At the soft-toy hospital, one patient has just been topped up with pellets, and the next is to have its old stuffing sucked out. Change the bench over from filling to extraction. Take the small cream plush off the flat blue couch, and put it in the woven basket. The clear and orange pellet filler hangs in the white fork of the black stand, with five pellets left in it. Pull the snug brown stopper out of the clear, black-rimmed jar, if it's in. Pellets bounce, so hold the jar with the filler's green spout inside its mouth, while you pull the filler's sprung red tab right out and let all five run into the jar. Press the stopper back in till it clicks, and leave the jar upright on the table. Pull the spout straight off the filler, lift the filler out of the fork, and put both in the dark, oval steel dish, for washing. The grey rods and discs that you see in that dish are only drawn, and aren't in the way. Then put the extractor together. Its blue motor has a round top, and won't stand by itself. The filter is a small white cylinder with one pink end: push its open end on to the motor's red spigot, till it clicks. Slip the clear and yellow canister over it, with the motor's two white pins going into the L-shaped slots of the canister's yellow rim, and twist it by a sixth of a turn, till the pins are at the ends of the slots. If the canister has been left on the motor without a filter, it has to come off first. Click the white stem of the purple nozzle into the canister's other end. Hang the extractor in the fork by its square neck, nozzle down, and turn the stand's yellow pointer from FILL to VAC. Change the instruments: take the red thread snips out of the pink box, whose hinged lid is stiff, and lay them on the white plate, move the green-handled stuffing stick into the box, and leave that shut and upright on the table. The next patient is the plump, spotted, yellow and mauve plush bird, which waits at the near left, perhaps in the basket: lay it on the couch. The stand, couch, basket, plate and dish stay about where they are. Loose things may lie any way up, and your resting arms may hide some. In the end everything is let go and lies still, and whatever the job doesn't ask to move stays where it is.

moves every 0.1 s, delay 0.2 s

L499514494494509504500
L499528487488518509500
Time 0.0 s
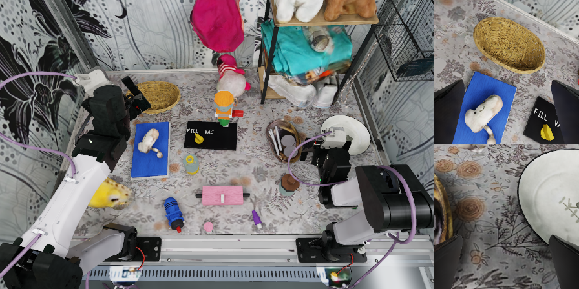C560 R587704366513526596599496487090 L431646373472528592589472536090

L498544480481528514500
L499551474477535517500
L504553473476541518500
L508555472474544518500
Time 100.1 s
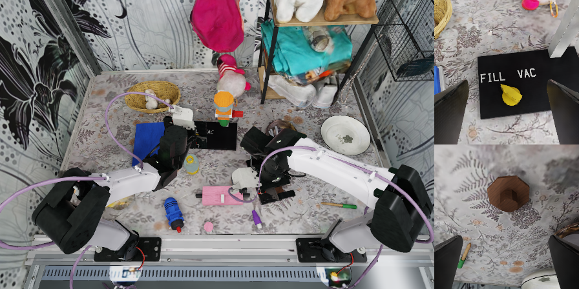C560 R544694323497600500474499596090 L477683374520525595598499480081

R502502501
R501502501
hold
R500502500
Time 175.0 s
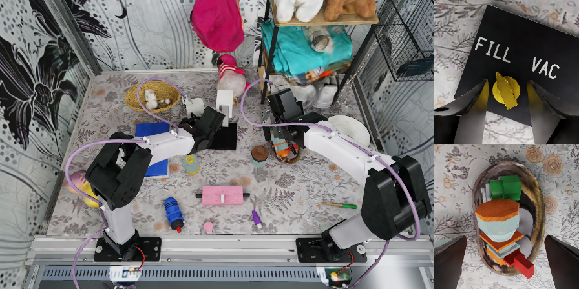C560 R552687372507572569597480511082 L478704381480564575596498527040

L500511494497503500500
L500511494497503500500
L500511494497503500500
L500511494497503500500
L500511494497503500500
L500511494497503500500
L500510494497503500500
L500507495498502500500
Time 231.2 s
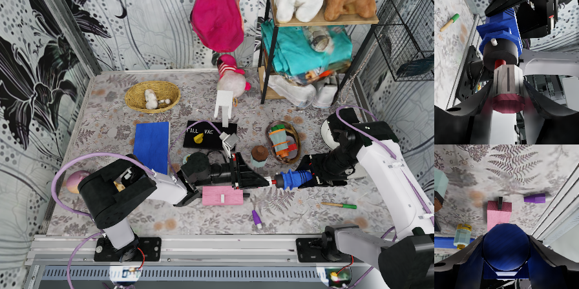C560 R558679321475597501512504401042 L533674319599497509499404471028

R481491496499498512490 L503504501499498502490
R481491496499498512490 L503504501499498503490
R481491496499498512490 L503504501499498502490
R481491496499498512490 L503504501499498502490
R481491496499498512490 L503504501499498502490
R481491496499498512490 L503504501499498503490
R481491496498498512490 L503504501499498502490
R481491496499498512490 L503504501499498502490
R481491496499498512490 L503504501499498502490
R481491496499498512490 L503504501499498502490
R481491496498498512490 L503504501499498503490
R481491496499498512490 L503504501499498503490
R481491496499498512490 L505508502499498501490
R481491496499498512490 L506511502
R481491496499498512490 L505509504
R480491496498498512490 L505507506
R480491496498498512490 L504504505499498502490
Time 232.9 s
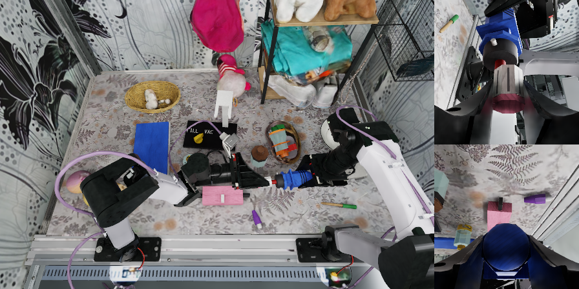C560 R558679321476597501512504401042 L533674319599495509498404471028

R480491496498498512490 L504502505499498502490
R480491496498498512490 L504500502499498502490
R480491496498498512490 L505499499499498502490
R480491496498498512490 L505501497498498502490
R480491496498498512490 L505503495498498502490
R480491496498498512490 L505506496499498502490
R479491496498498512490 L505509497
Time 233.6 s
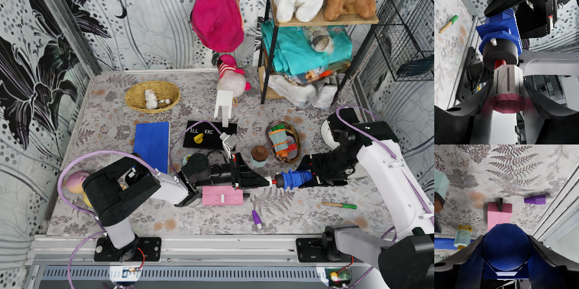C560 R558680321476597501512504401042 L533674319599495509498404471028

R479490496499498513490 L504510500
R479490496499498513490 L504510503
R479490496499498513490 L504510503
R478490496499498513490 L504506502498498502490
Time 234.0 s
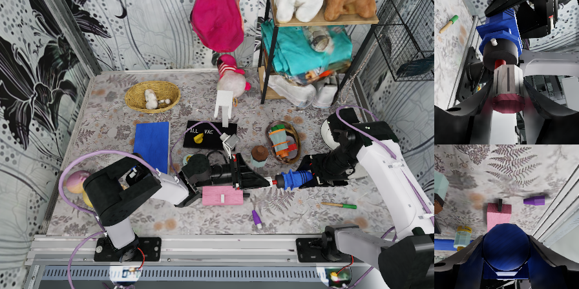C560 R558680321477597501512503401042 L534675319599495510498404471028

R478490496499498513490 L503503501498498503490
R478490496498498513490 L503503501498498503490
R478490496498498513490 L503503501498498503490
R478490496499498513490 L503503501498498503490
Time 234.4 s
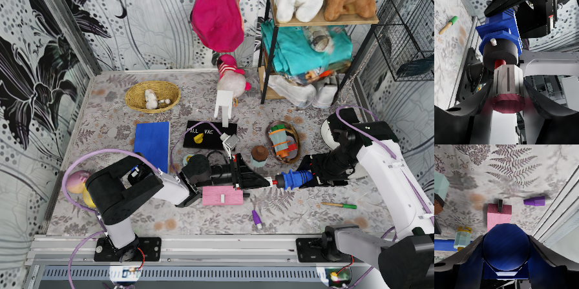C560 R558680321477597501512503401042 L534675319599494510497404471028

R478490496499498513490 L503503501498498503490
R478490496498498513490 L503503501498498503490
R478490496498498513490 L503503501498498503490
R478490496499498513490 L503503501498498503490
R478490496499498513490 L503503501498498503490
R478490496498498513490 L503503501498498503490
R478490496498498513490 L503503501498498503490
R478490496499498513490 L503503501498498503490
R478490496499498513490 L503503501498498503490
R478490496498498513490 L503503501498498503490
R478490496498498513490 L505508502498498502490
R478490496499498513490 L506512503498499501490
R478490496498498513490 L506510505
R478490496498498514490 L505507507
R477489496498498514490 L504503506498498502490
R477489495498498514490 L504500505498498503490
R477489495498498514490 L504499502498498503490
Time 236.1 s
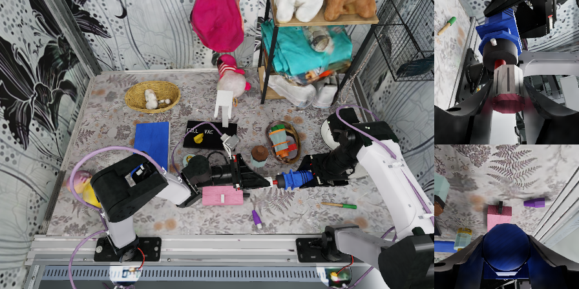C560 R559680321478598501512504401042 L534675319599492509495404471028

R477489496498498514490 L504497499499498503490
R477489495498498514490 L505500497499498503490
R477489496498498514490 L505502494
R477489496498498514490 L505506495
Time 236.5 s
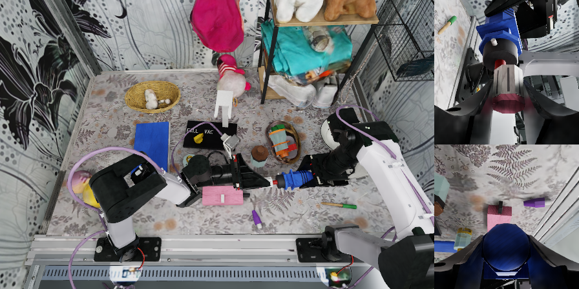C560 R559680321478598501512504401042 L534675320599493509496404472028

R477489496498498514490 L505510496
R476489496499498515490 L504510499
R476489497499498515490 L504511502
R476489496499498515490 L504511504
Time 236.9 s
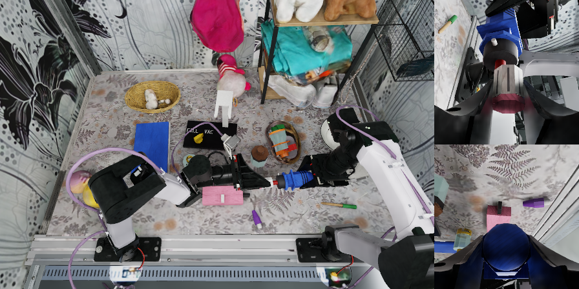C560 R559680321478598500512503401042 L534675319599493509496404472028

R476489496499498515490 L504507502499498502490
R475489496499498515490 L503503502499498503490
R475489496499498515490 L503503501499498503490
R475489496499498515490 L503503501498498503490
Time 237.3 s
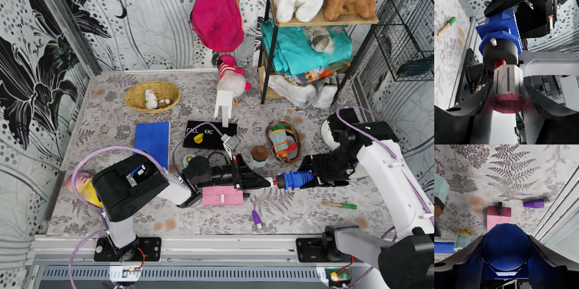C560 R559680321479598501512503401042 L534676319599492509495404471028

R475489496499498515490 L503503501498498503490
R475489496499498515490 L503503502498498503490
R475489496499498515490 L503503501498498503490
R475489496499498515490 L503503501499498503490
R475489496499498515490 L503503501499498503490
R475489496499498515490 L503503502499498503490
R475489496499498515490 L503503502498498503490
R475489496499498515490 L503503501498498503490
R475489496499498515490 L503503501498498503490
R475489496499498515490 L503503501499498503490
R475489496499498515490 L503503502498498503490
R475489496499498515490 L500501501498498505490
R475489496499498515490 L496498500498498506490
R475489496499498515490 L492496499498498508490
R476489496499498515490 L489495498499498508490
R477489497499498514490 L487494498500498508490
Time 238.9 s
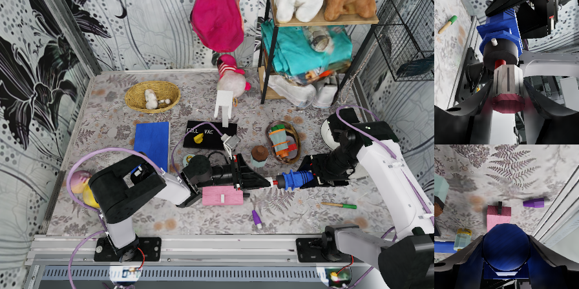C560 R559680321477597500512503401042 L534675319599496510498404473028

R479490497499498513490 L485493497501498507490
R482492497499498511490 L483494497501498507490
R484493498500498509490 L482494496501498506490
R488495498500498507490 L485498497501499505490
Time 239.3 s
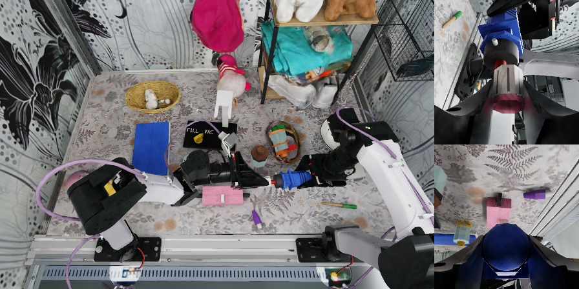C560 R556678321471596500512503401042 L532672319599502511505404474028

R491497499500498504490 L489502497501499504490
R494499499 L491505498
R496499499 L492507498
R496499499 L493507498
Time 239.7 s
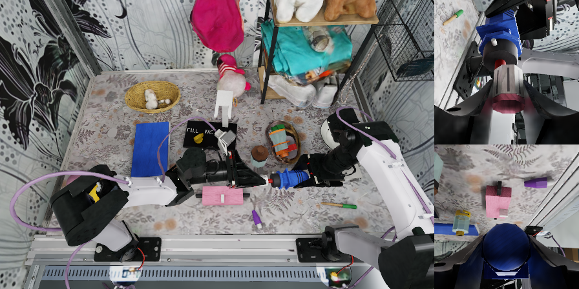C560 R554677320466594499512503401042 L530670318599505512508404474028

R496499499 L493507498
R496499499 L493507498
R496499499 L493507498
R496499499 L493507498
R496499499 L493507499
R498499500 L494507499
R499500500 L496506500
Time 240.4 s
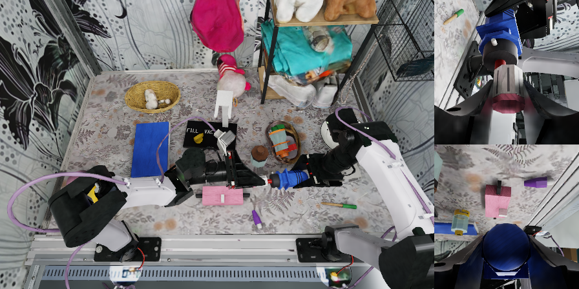C560 R553677320466594499513504401042 L529670318599505512508404473028

L498506500
L498506500
L498506500
L497506500
L497506500
L497506500
L498506500
L498506500
L498506500
L498505500
L498505500
L498505500
L498505500
L499505500
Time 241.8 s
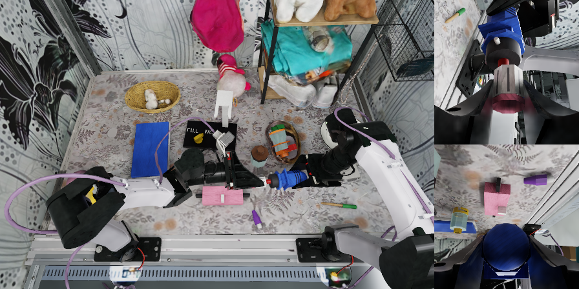C560 R552677320465594499513504401042 L529670318599506512509404472028

L499504500
L499504500
L499504500
L499504500
L499504500
L499504500
L499504500
L499503500
L499503500
R503502500
R503502500
R503502500
R503502500
R503502501
R503502501
R503502500
R503502500
R503502500
R503502500 L503501500
R503502500 L506499501499500501490
R503502500 L510498502499500502490
R503502500 L512497504
R500499500500500501490 L513496504
R496497499500500503490 L514495504
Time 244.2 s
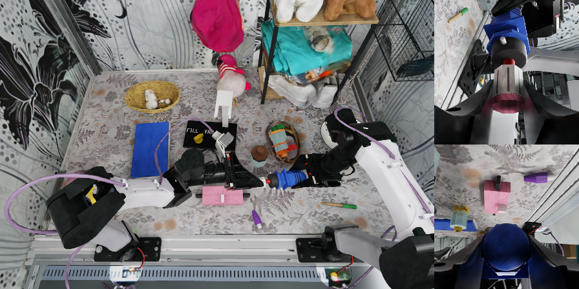C560 R552677320464593498513503401042 L528671318599507512510404473028

R492494498500499506490 L514493504501499500490
R488492498499499508490 L515492505
R488492498499499508490 L514492504
R489492498500499507490 L512493504
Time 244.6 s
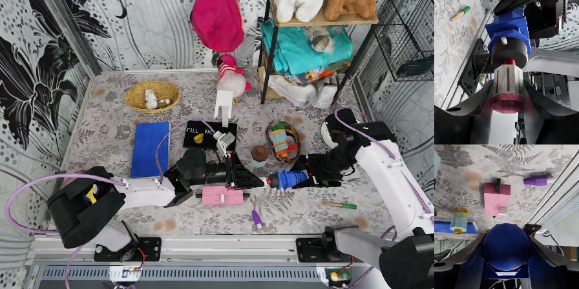C560 R552677320465594498513503401042 L529671318599508513511404474028

R490494498500499506490 L510495504
R490494498500499506490 L510495504
R491494498500499506490 L510495504
R491494498499499506490 L510495504
R494496498500499504490 L509496503
R496497499500500502490 L507497502
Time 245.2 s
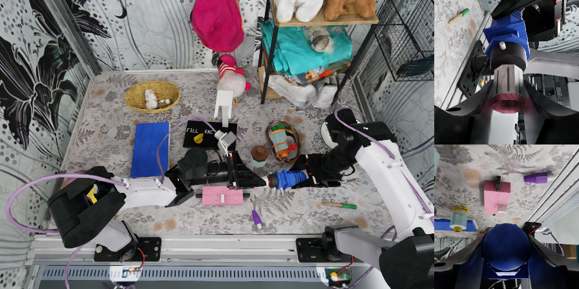C560 R552677320464593498513504401042 L530671318599508513511404474028

R499499500 L503498501
R502501500500500499490 L501498501500500500490
R504502501500500497490 L500499501
R507504501500501496490 L500499500
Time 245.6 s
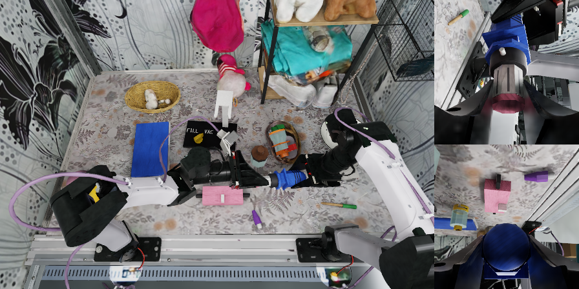C560 R552677320463593499513504401042 L532671318599509513512404474028

R507503501500501496490
R506503501500501496490
R506503501500501496490
R505503501500501496490
R506503501500501496490
R506503501500501496490
R506503501500501496490
R506503501500501497490
R505503501500501497490
R505503501500501497490
R504503501500500497490
R505503501500500497490
R505503501500500497490
R505503501500501497490 L500498500500500500522
R504503501500500497490 L500498499500500500522
R504503501500500497490 L500498499500500500521
R505503501500500497490 L501495499
R505503501500501497490 L501492500502500497500
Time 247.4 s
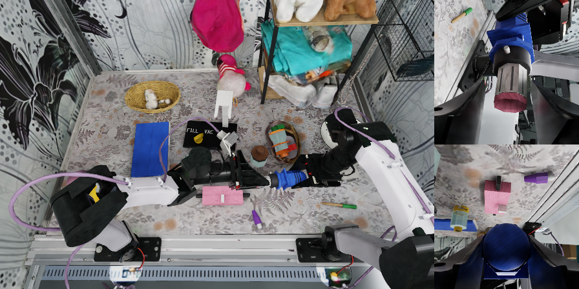C560 R552677320464593499513504401042 L532672318599511513514404475048

R505503501500501497490 L501491499502500497500
R504503501500500497490 L487490498503500496500
R505503501500500497490 L473489496503500496500
R505503501500500497490 L459489497500498498500
R505503501500501497490 L449493498496496501500
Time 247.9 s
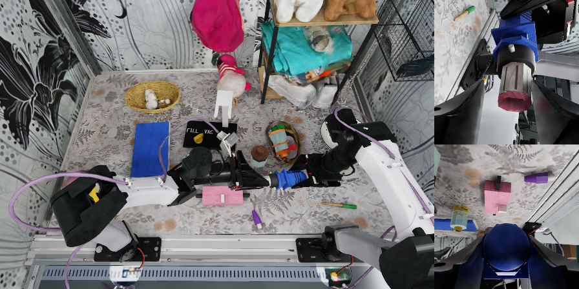C560 R552677320464593499513504401042 L531673318598512513515404476048

R504503500500500497490 L451500506487491507500
R504503500500500497490 L454510511478488512500
R505503500500500497490 L459520515470484516511
R505503501500501497490 L460528517465482519511
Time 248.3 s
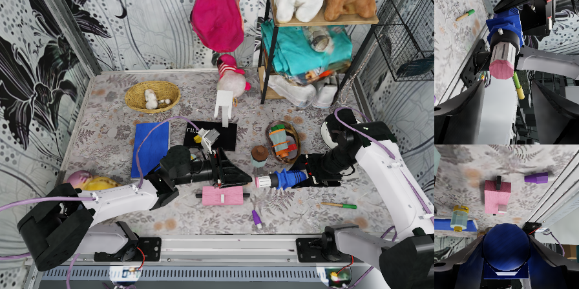C560 R552677320464593499513504401042 L518667320597512520516404478048

R505503501500501497490 L462528519463480520517
R504503500500500497490 L463521523463478520510
R505503501500500497490 L461515526463476519517
R505503501500500497490 L459516525462474520511
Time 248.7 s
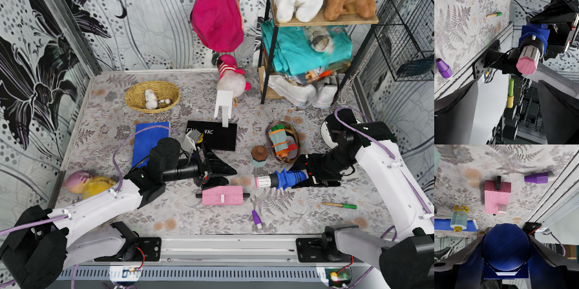C560 R552677320464593499513504401042 L505673326587539529536408515068

R505503501500501497490 L456519524461473521518
R504503500500500497490 L454524523458473522511
R504503500500500497490 L453527522457472523509
R505503501500500497490 L451526520457472523500
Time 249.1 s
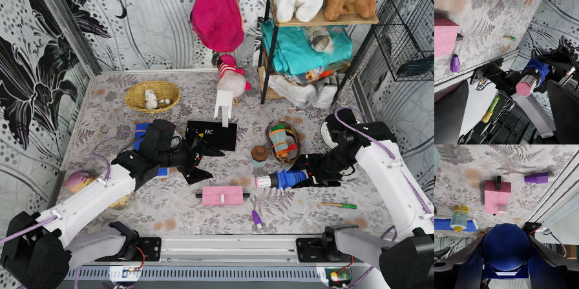C560 R552677320464593499513504401042 L494675336570564532543426552089

R505503501500501497490 L451524517457472523500
R505503501500501497490 L451522516458472523500
R504503501500500497490 L452523514459472523500
R505503501500500497490 L454524511460473522500
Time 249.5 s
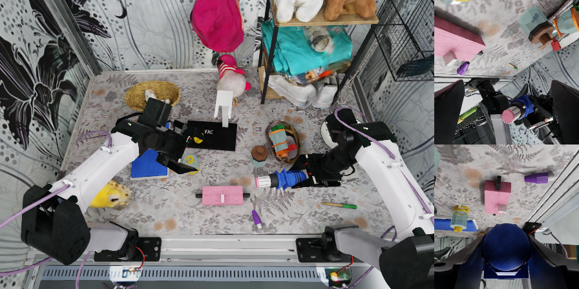C560 R552677320464593499513504401042 L481680346546587519538462584089

R505503501500500497490 L468532501470479516500
R505503501500501497490 L481539494479486511500
R504503500500500497490 L490531487487491507500
R504503500500500497490 L493522488491494504500
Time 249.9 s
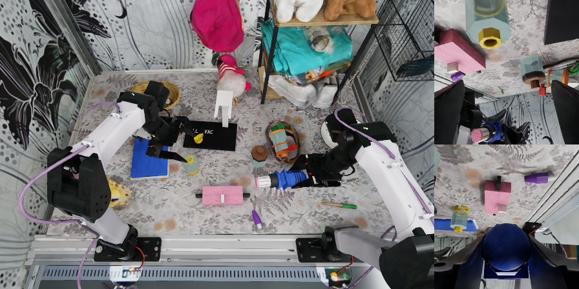C560 R552677320464593499513504401042 L473687352530596501524491597089

R505503501500500497490 L494516492494495503500
R505503501500501497490 L496512494495496502500
R505503501500501497490 L496512493495496502500
R504503500500500497490 L496512493495496502500
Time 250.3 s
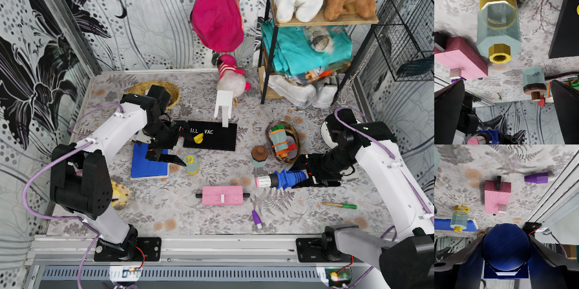C560 R552677320464593499513504401042 L472689351528596499521495598089

R505503501500500497490 L496512493495496502500
R505503501500500497490 L496512493495497502500
R505503501500501497490 L496512492494497502500
R504503500500500497490 L496512492494497502500
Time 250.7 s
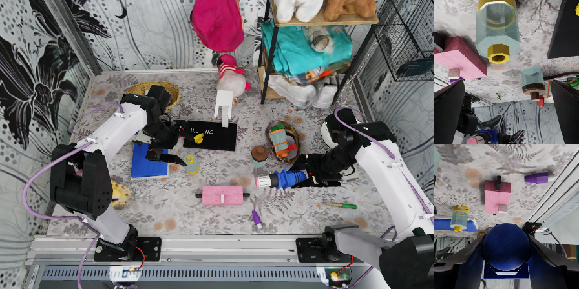C560 R552677320464593499513504401042 L472689351528596499521495598089

R504503500500500497490 L496512492494497502500
R505503501500500497490 L496512492494497502500
R505503501500501497490 L495512492495497502500
R505503501500501497490 L496511492495497502500
R504503501500500497490 L497508494496498501500
R505503501500500497490 L498504497
R505503501500501497490 L498504498
R505503501500501497490 L498503497
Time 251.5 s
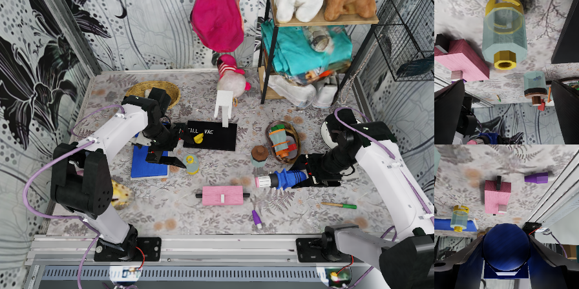C560 R552677320464593499513504401042 L471691349527596496520498598089

R505503500500500497490 L499503497
R504503500500500497490 L499503497
R505503500500500497490 L498503497
R504503500500500497490 L498503497
R505503501500501497490 L498503497
R505503500500501497490 L499503497
R505503501500501497490 L498503497
R505503500500500497490 L501516497498498501485
R504503500500500497490 L503526496498497501485
R505503500500500497490 L503528496498497500489
R505503501500500497490 L504528498
R505503501500501497490 L506522502
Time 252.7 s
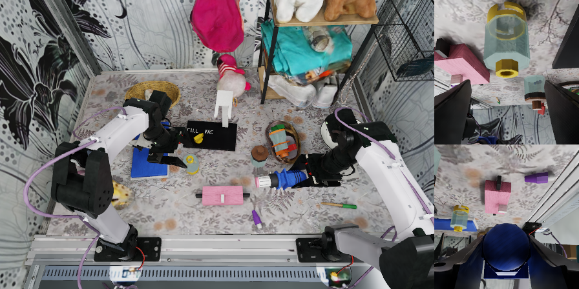C560 R552677320464593499513504401042 L471696348526596494518501598075

R504503500500500497490 L506520503
R504503500500500497490 L506518501
R505503501500500497490 L505516501
R505503501500501497490 L504513500500498499500
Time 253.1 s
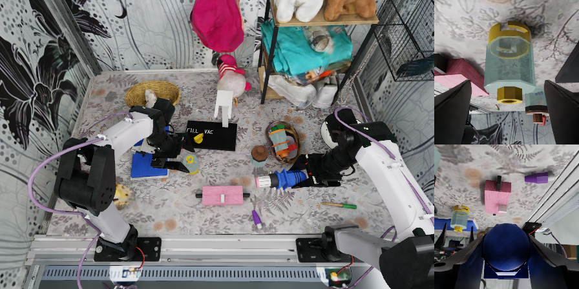C560 R552677320464593499513504401042 L472702348526596495517500598075

R505503501500501497490 L504512500
R504503500500500497490 L504512499
R505503500500500497490 L504512498
R505503501500500497490 L503511498
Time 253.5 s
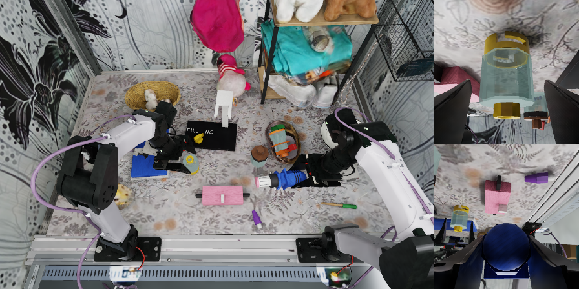C560 R552677320464593499513504401042 L473705349527596496516499599075

R505503501500501497490 L502508497
R504503500500500497490 L502505498
R504503500500500497490 L502503497
R505503501500500497490 L502503496
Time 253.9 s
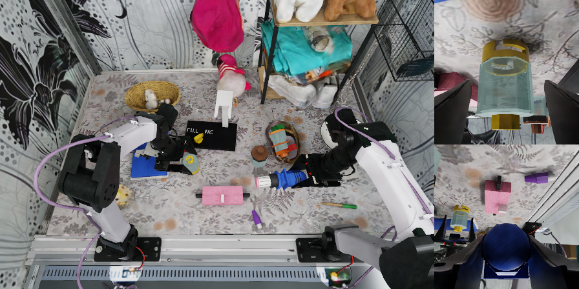C560 R552677320464593499513504401042 L473707349527596496516499599075

R505503501500501497490 L501503496
R505503501500501497490 L501503496
R505503501500500497490 L501503496
R505503501500500497490 L501503496
R505503501500500497490 L501503496
R504503500500500497490 L501503496
R504503500500500497490 L501503496
R504503500500500497490 L501502497
R505503501500501497490 L501501499
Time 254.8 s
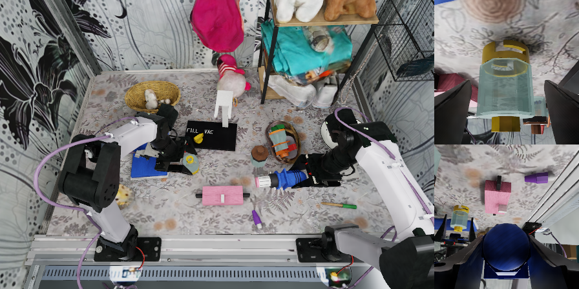C560 R552677320464593499513504401042 L473708348527596496516500599075

R505503501500501497490
R505503501500501497490
R504502500 L501500500500500500460
R504502500 L501500499500500500460
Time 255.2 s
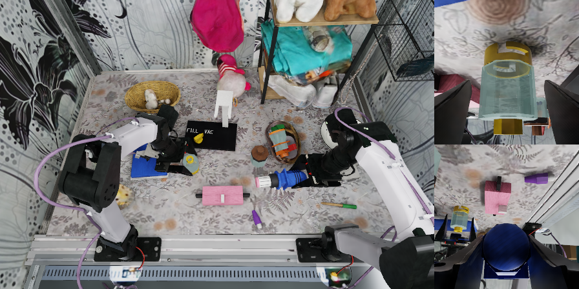C560 R552677320464593499513504401042 L473708348527596496516500599075

R504502500 L501500499500500500460
R504502500 L501500500500500500460
R504502500 L500499500500500500460
R503502500 L500499500500500500460
